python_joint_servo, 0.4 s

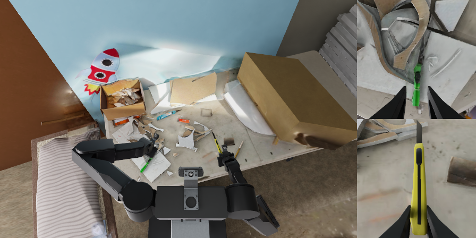R joints 11 30 18 -115 -24 -10 47, 344 -209 50, 69 21 -70, 29 -96 -1, 19. L joints 74 -53 -109 119 83 39 -60, 324 237 98, 2 1 -100, -50 -87 -1, 27. Camera -110 25 1355, 47 3 -88, 2 -100 -2
right.servo_j([0.192, 0.519, 0.312, -2.000, -0.418, -0.181, 0.824])
right.gripper.move(0.019)
left.servo_j([1.283, -0.925, -1.911, 2.080, 1.441, 0.688, -1.052])
left.gripper.move(0.027)

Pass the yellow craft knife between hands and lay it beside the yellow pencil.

right.servo_j([0.226, 0.549, 0.290, -1.962, -0.443, -0.157, 0.773])
right.gripper.move(0.005)
left.servo_j([1.259, -0.947, -1.949, 2.092, 1.400, 0.648, -1.032])
